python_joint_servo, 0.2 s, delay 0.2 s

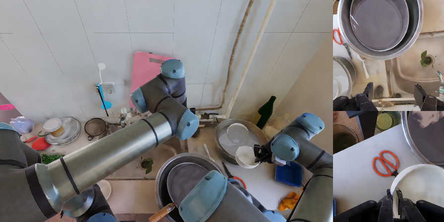R joints 38 -121 137 -101 -81 -26, 285 -367 239, 8 17 -98, 44 88 19, 9. L joints 39 -99 105 -106 -91 -43, 395 5 385, 10 -14 -99, 14 98 -12, 69. Camera -108 74 982, 70 -1 -72, -1 -100 0
right.servo_j([0.657, -2.117, 2.383, -1.766, -1.408, -0.448])
right.gripper.move(0.009)
left.servo_j([0.673, -1.734, 1.831, -1.856, -1.583, -0.751])
left.gripper.move(0.069)

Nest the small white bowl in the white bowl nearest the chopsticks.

right.servo_j([0.912, -2.042, 2.273, -1.726, -1.409, -0.456])
right.gripper.move(0.000)
left.servo_j([0.517, -1.546, 1.733, -1.925, -1.656, -0.874])
left.gripper.move(0.045)
